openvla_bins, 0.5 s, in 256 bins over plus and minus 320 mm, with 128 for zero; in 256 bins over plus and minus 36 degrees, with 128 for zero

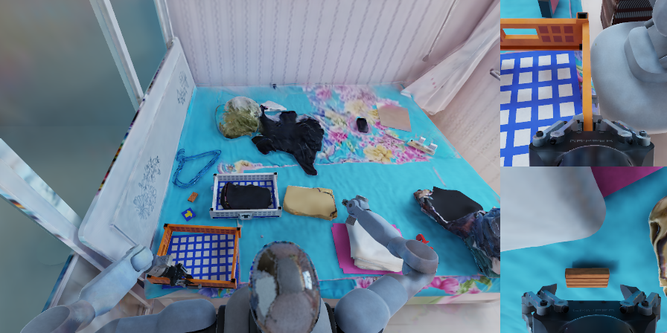R 607 232 1421, 34 11 94, -85 -39 35, 92. L -256 520 1094, 56 58 59, -6 74 -67, 12. Camera 1236, 0 -67 -74

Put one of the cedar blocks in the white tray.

129 131 133 128 128 128 218 128 128 128 128 128 128 0
